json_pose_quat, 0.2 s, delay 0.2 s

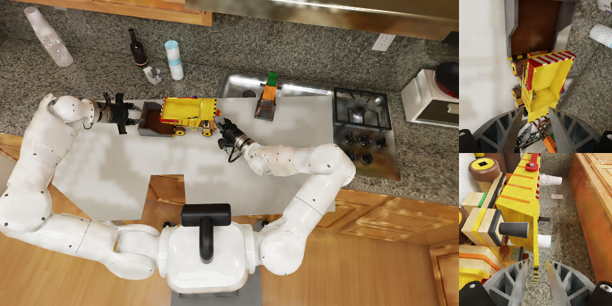R 569 -20 152, 74 67 -6, 0 9 100, 21. L 513 269 255, 47 -53 -70, 85 7 52, 27. Camera -117 -39 1085, 48 -3 -88, -3 -100 2
{"right": {"position": [0.569, -0.020, 0.152], "rotation": [0.300, 0.274, 0.674, 0.617], "gripper": 0.021}, "left": {"position": [0.513, 0.269, 0.255], "rotation": [0.387, 0.681, 0.622, -0.005], "gripper": 0.027}}

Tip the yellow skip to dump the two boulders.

{"right": {"position": [0.576, -0.013, 0.150], "rotation": [0.299, 0.276, 0.675, 0.615], "gripper": 0.019}, "left": {"gripper": 0.028}}
